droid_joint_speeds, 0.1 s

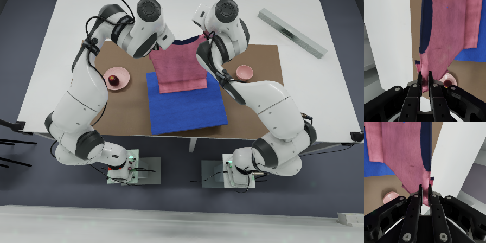R joints 3 -12 26 -95 -9 116 -76, 535 -110 501, 55 8 -83, 78 29 55, 12. L joints -17 -11 -23 -89 19 101 50, 497 127 506, 51 10 -86, -86 -3 -51, 12. Camera -146 -24 1179, 33 2 -94, 4 -100 0

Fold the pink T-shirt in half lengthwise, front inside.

[0.02, 0.50, 0.08, 0.54, -0.29, -0.09, 0.07, 1.00, 0.04, 0.33, 0.01, 0.35, 0.15, 0.01, 0.08, 1.00]
